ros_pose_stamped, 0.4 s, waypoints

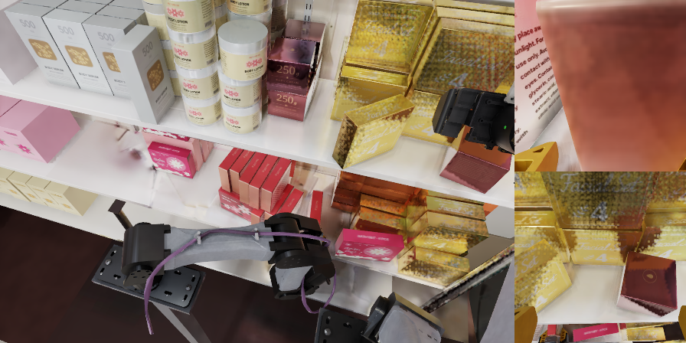R 275 -269 204, 85 -2 -53, -2 -100 1, 93. L 325 -72 -369, 98 11 -18, 11 -99 -4, 54. Camera -140 -46 498, 59 18 -78, 29 -96 0
right_pose: {position: {x: 0.2748, y: -0.2695, z: 0.2037}, orientation: {x: 0.875, y: -0.006, z: 0.484, w: 0.009}}
right_gripper: {position: 0.0930}
left_pose: {position: {x: 0.3250, y: -0.0724, z: -0.3695}, orientation: {x: -0.768, y: -0.029, z: -0.638, w: 0.050}}
left_gripper: {position: 0.0539}

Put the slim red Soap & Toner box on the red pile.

right_pose: {position: {x: 0.2748, y: -0.2695, z: 0.2041}, orientation: {x: 0.874, y: -0.006, z: 0.485, w: 0.009}}
left_pose: {position: {x: 0.2959, y: -0.0842, z: -0.3553}, orientation: {x: -0.765, y: -0.038, z: -0.642, w: 0.034}}
left_gripper: {position: 0.0547}
